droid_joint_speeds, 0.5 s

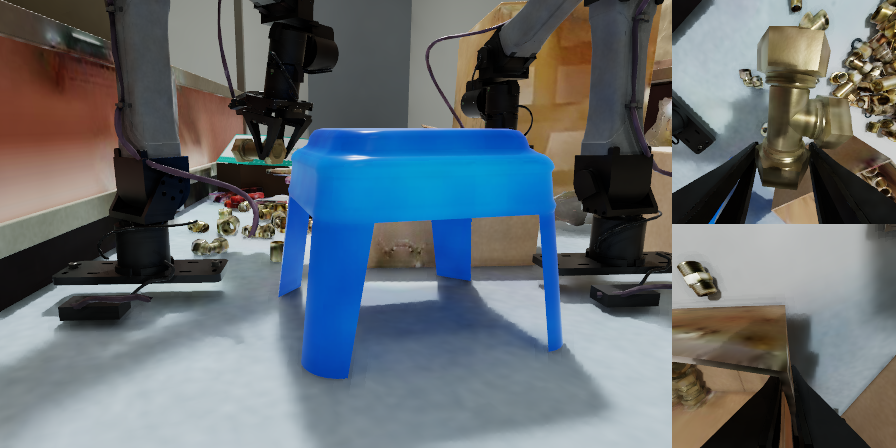R joints 12 93 63 -61 0 12, 266 -253 93, -3 0 -100, 0 -100 0, 7. L joints -41 90 77 -78 -11 -94, 222 159 173, 11 16 -98, 80 -60 -1, 48. Camera -577 104 215, 98 -6 -21, -6 -100 0

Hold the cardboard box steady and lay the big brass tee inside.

[0.00, 0.00, 0.00, 0.00, 0.00, 0.00, 0.99, -0.58, 0.52, 0.61, 0.02, -0.01, 0.36, 0.93]
